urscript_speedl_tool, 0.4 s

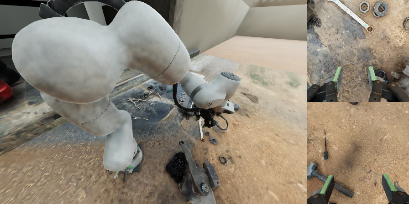R 151 311 -574, 46 89 0, 1 0 -100, 91. L 314 490 319, 7 100 5, 41 2 -91, 54. Camera 714, 0 69 73, 100 0 0

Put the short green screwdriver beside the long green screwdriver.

speedl(in_tool([0.000, 0.000, 0.000, 0.00, 0.00, 0.00]), a=5) # right
rq_move(1) # right
speedl(in_tool([0.034, -0.120, 0.006, 0.00, 0.02, -0.05]), a=5) # left
rq_move(103) # left
